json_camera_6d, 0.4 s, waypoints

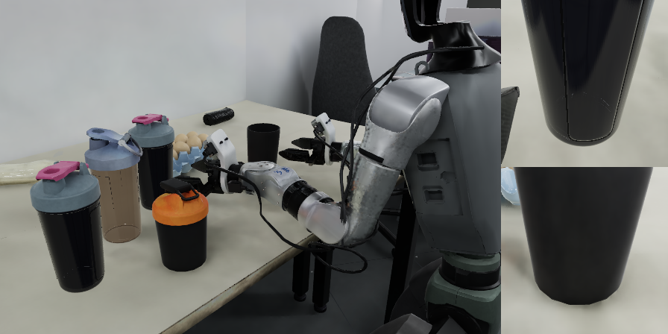R 97 -45 1054, -90 -11 43, 44 -34 83, 81. L -130 10 853, -91 -7 41, 40 -37 84, 81. Camera 411, 0 -93 -37
{"right": {"position": [0.097, -0.045, 1.054], "rotation": [-0.055, -0.936, -0.348, 0.441, -0.335, 0.832], "gripper": 0.081}, "left": {"position": [-0.130, 0.010, 0.853], "rotation": [-0.093, -0.928, -0.362, 0.404, -0.367, 0.838], "gripper": 0.081}}

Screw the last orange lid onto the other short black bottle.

{"right": {"position": [0.097, -0.045, 1.054], "rotation": [-0.055, -0.936, -0.348, 0.441, -0.335, 0.832], "gripper": 0.082}, "left": {"position": [-0.007, -0.029, 0.950], "rotation": [-0.451, -0.891, -0.056, 0.567, -0.334, 0.753], "gripper": 0.059}}
